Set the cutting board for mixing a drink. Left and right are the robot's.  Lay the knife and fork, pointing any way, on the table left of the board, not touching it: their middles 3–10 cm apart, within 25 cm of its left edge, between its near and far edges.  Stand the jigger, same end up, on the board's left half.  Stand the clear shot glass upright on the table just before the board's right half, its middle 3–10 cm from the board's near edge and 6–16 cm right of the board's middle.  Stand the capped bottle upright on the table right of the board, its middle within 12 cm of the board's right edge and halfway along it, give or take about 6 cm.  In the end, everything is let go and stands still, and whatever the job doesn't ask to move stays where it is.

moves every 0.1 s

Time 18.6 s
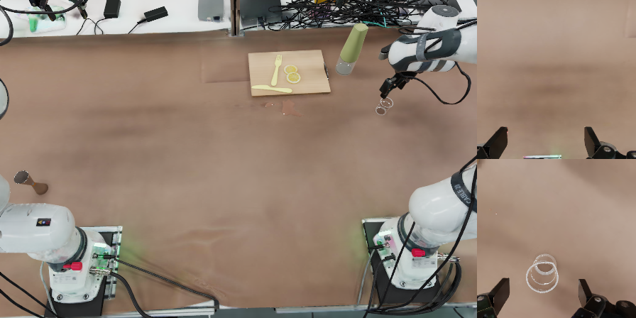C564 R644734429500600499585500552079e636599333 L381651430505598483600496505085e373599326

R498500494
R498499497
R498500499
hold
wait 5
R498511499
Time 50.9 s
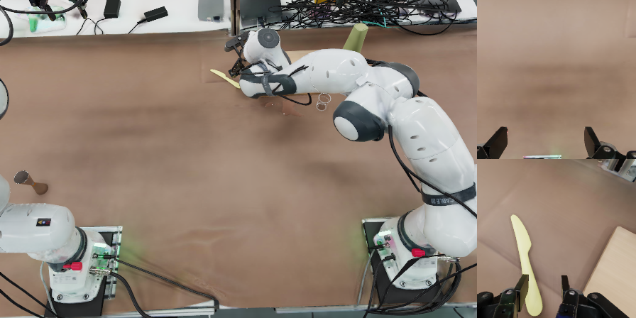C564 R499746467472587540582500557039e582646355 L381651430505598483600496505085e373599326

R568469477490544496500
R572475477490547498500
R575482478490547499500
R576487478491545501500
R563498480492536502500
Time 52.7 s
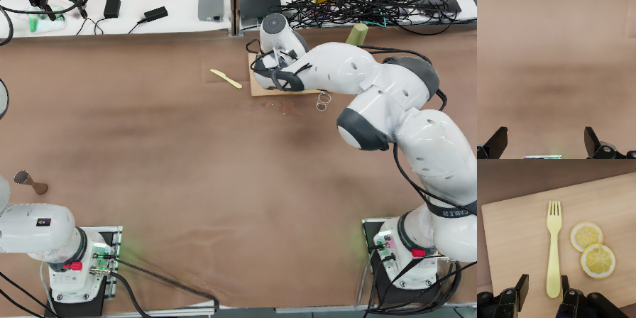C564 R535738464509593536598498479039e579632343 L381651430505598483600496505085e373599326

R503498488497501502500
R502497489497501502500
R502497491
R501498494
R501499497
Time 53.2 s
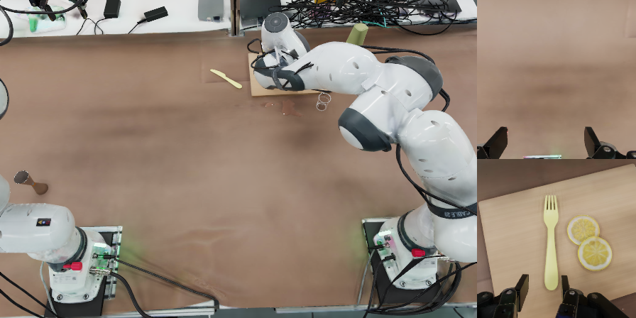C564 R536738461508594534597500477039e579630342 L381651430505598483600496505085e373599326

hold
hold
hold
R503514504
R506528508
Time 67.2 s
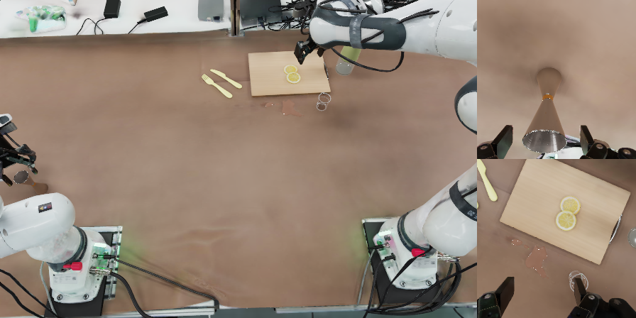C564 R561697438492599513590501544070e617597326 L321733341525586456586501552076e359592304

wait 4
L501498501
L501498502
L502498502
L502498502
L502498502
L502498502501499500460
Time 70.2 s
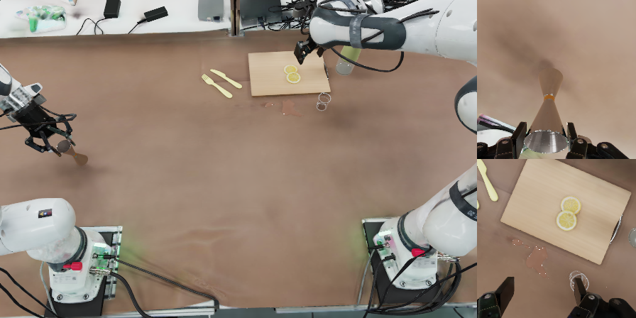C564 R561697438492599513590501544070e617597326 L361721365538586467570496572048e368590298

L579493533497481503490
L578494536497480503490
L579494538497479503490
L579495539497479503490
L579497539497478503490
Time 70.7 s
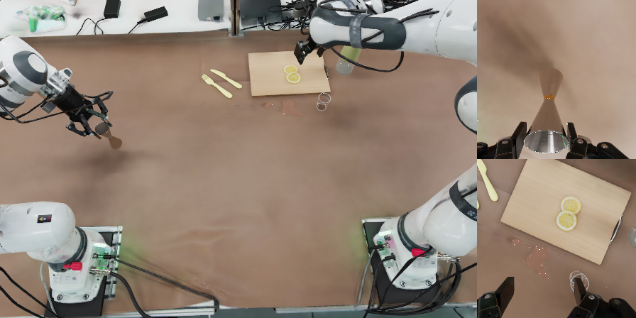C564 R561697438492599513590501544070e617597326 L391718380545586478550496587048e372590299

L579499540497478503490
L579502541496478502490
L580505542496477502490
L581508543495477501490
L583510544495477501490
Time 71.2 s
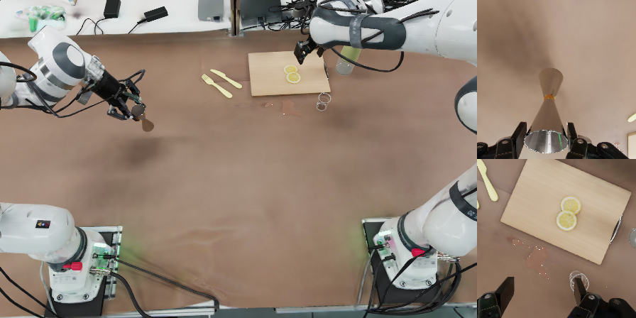C564 R561697438492599513590501544070e617597326 L417715395549587491526496596048e376591302

L584510545495478501490
L585510545495478500490
L586510546495478500490
L587511546495478499490
L588512546496478499490
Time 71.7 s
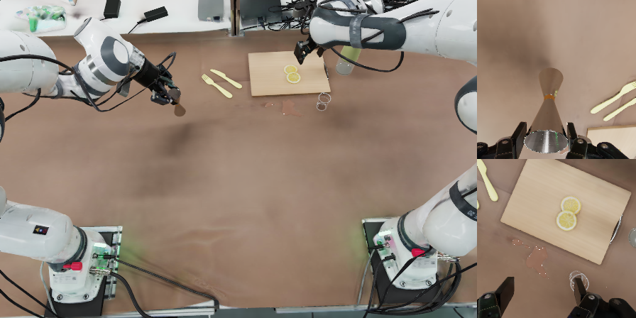C564 R561697438492599513590501544070e617597326 L449714413549587505497497600048e383595315

L588513547496478499490
L589514547496479499490
L588515547496480500490
L588516548497481501490
L588518549497482501490
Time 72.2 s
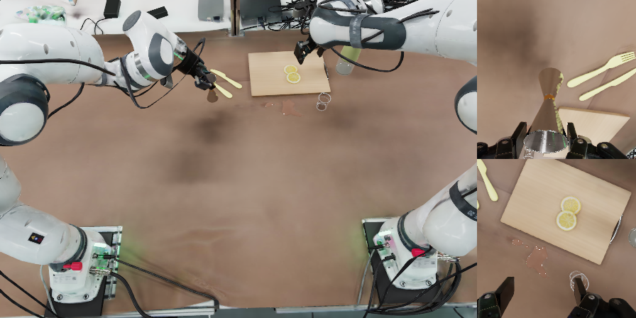C564 R561697438492599513590501544070e617597326 L479713430548586516471499596048e395605328

L588520550498482501490
L589521551499483501490
L586523549499485501490
L584524547499486501490
L573527541499489501490
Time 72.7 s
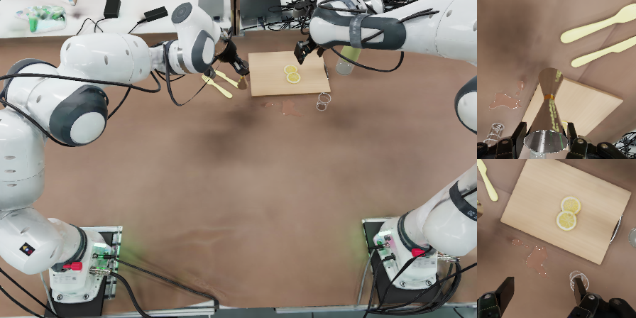C564 R561697438492599513590501544070e617597326 L508714446546586524453500588048e412622338

L563528536499491502490
L549529529499494502490
L540529523499496503490
L527530516499498503490
L519531511500498503490
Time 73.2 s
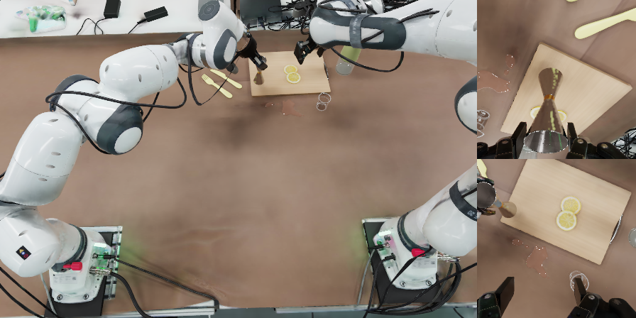C564 R561697438492599513590501544070e617597326 L522720455545586526449501586048e422641344

L512531506500498502490
L507530502499498503490
L505527500499498503490
L504524499499498503490
L504520499499498503490
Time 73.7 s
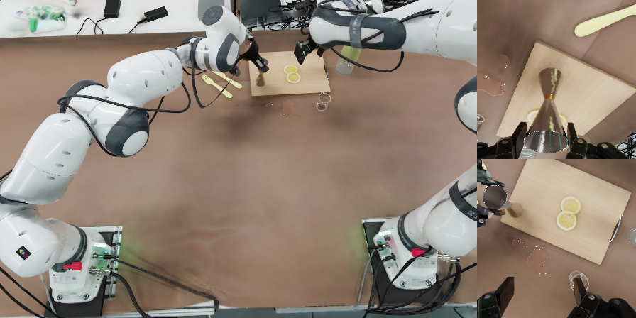C564 R561697438492599513590501544070e617597326 L524724457545586526449501586048e424647346

L503518498499498503490e508515498
L503517498499498503490e508514497
L504517497499498502490
L506516495
L506517494
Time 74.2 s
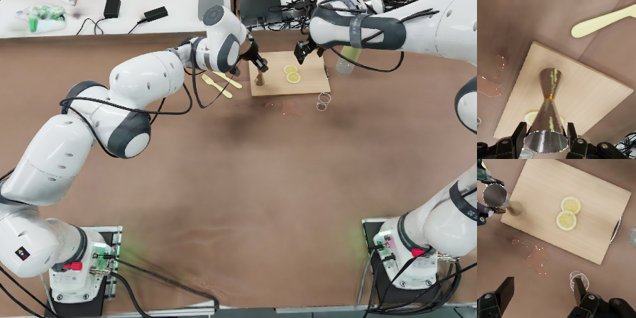C564 R561697438492599513590501544070e617597326 L523725458544586527449499586048e424648345

L506517495
L505517495
L505517495
L505517496
L505517496
L505517495
L505517495
L505517495
L505517495
L505517495
L505515496
L505510498
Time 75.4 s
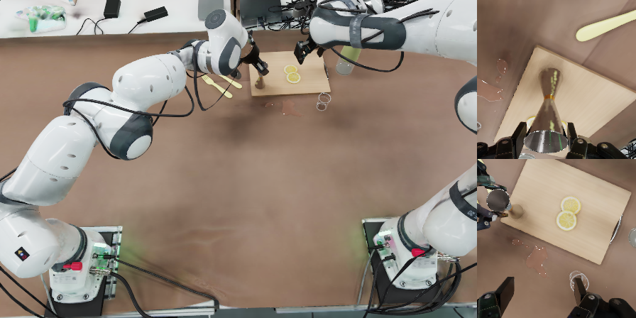C564 R561697438492599513590501544070e617597326 L524728456543587526448500586048e425650345

L503504500
hold
L500498502
L500498501
hold
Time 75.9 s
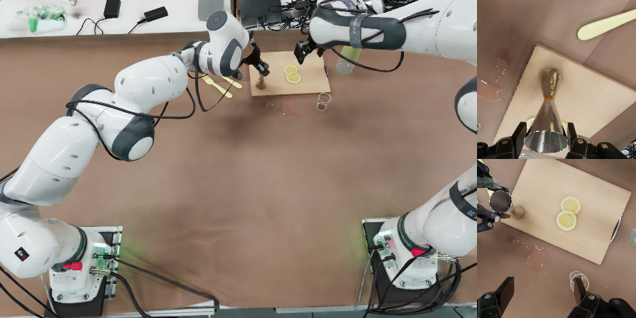C564 R561697438492599513590501544070e617597326 L525729456543586526448499586048e426651345

hold
hold
hold
L499502500
L499504500
L499506500
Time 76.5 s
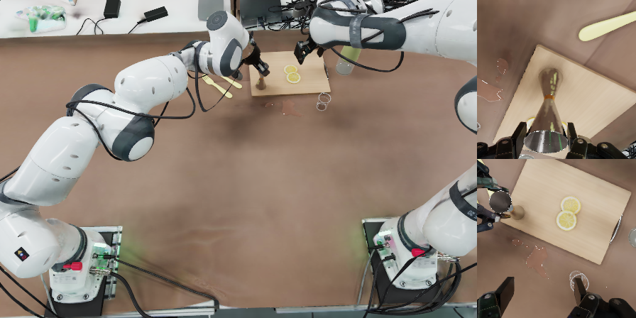C564 R561697438492599513590501544070e617597326 L525729456543587526448500585048e426651345

L500507500
L500505501
L500502501
hold
hold
hold
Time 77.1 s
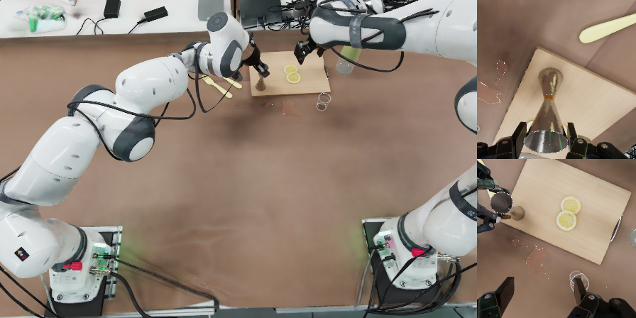C564 R561697438492599513590501544070e617597326 L525730456542587526448500585048e426652346

L500500501500500500523
L500500501500500500523
L500500501500500500523
L500500501500500500515
L497493499
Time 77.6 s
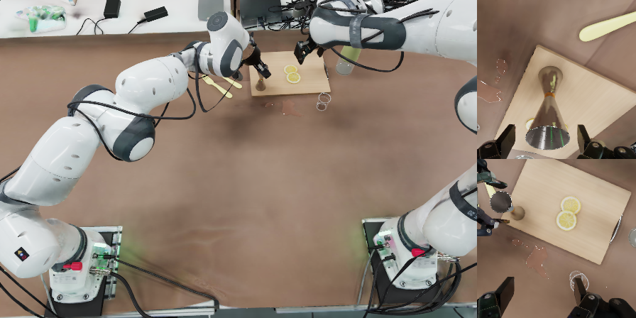C564 R561697438492599513590501544070e617597326 L525730456543587526448500585071e426652346

L494486498
L490467494
L486449489
L477439478
L468437467498500502500
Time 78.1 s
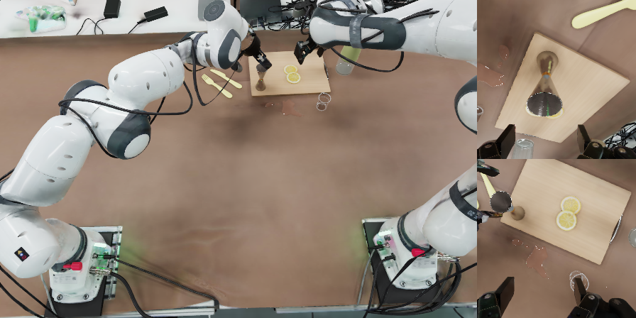C564 R561697438492599513590501544070e617597326 L524716458544585529447499585071e424645344

L464450462497500503500
L464463459496500503500
L470482465497501503500
L477496472497501503500e491465479
L484504479498501502500e495478485
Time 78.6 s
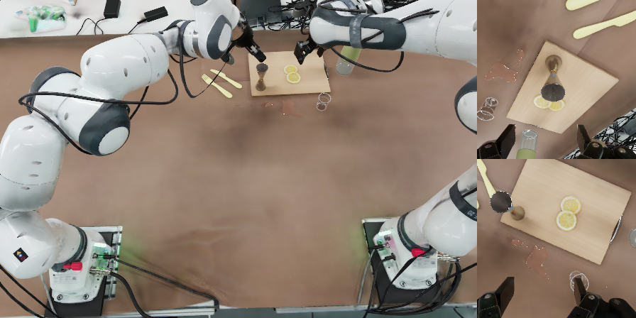C564 R561697438492599513590501544070e617597326 L518703451543586527446501584071e420628337

L489506484499502502500
L491505486500503502500
L492502488500503502500
L492500490501503501500
L492500490501503501500
L492500489501503501500
L492500489501503501500
L492500489501503501500
L493499489501503501500
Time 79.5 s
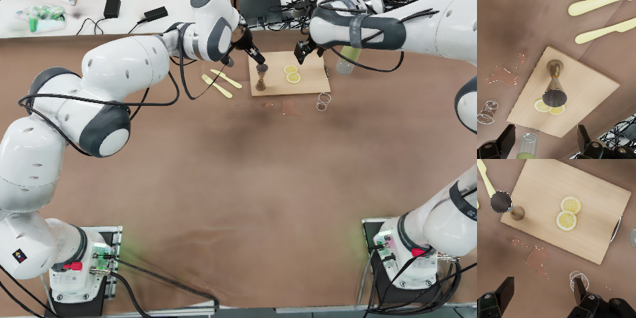C564 R561697438492599513590501544070e617597326 L517704450543586527445501584071e420627336

L493499489501503501500
L492501489500503501500
L491504490
L491506491
L491507491
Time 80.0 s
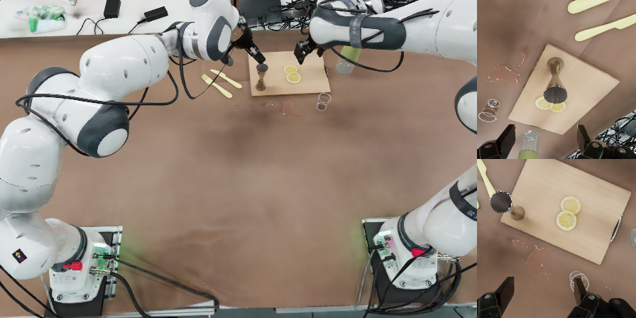C564 R561697438492599513590501544070e617597326 L517703449543586527446500584071e420626336

L491506491
L492506491
L492506491
L492506491
L492506491
L492506491
L492505492
L494505493
L497504494
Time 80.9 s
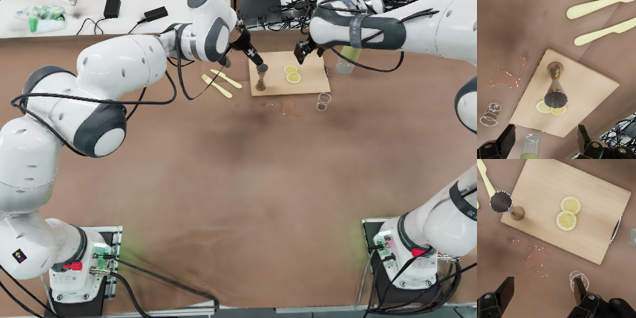C564 R561697438492599513590501544070e617597326 L515704448543586527447500585071e419625335

L499503496
L500503497
L500503498
L500503498
L501503498
L501502498
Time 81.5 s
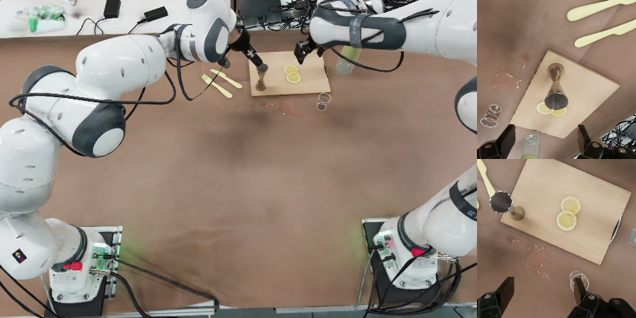C564 R561697438492599513590501544070e617597326 L515704447543587526448500585071e419624335

L501502498
L501502498
L501502498
L501501499
hold
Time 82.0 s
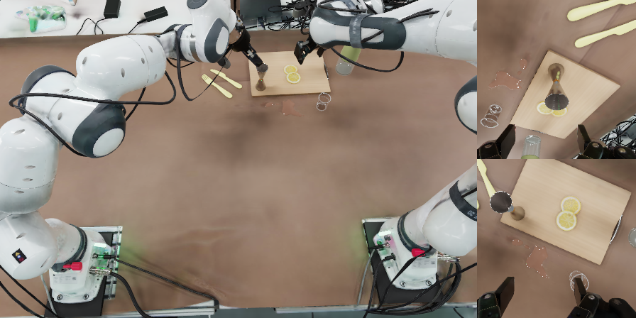C564 R561697438492599513590501544070e617597326 L515704447543587526448500585071e419624334

hold
hold
hold
hold
hold
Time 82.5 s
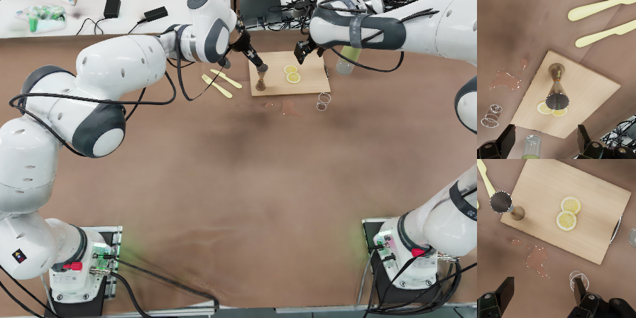C564 R561697438492599513590501544070e617597326 L515704447543587526448500585071e419624334

done
